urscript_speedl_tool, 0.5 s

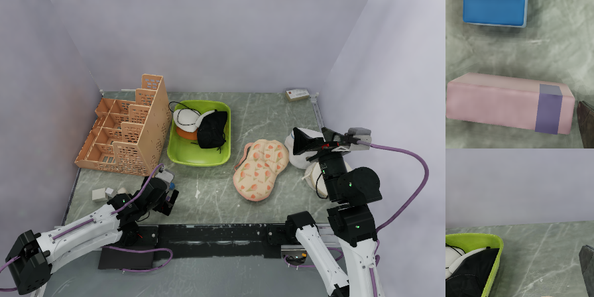R 264 527 384, -15 -20 97, 96 20 19, 90. L -207 930 328, 22 76 60, 90 8 -43, 89. Camera 957, 3 85 52, 100 -4 0

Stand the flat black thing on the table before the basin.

speedl(in_tool([0.000, 0.000, 0.000, 0.00, 0.00, 0.00]), a=5) # right
rq_move(0) # right
speedl(in_tool([0.078, -0.073, -0.123, 0.25, 0.02, -0.11]), a=5) # left
rq_move(29) # left
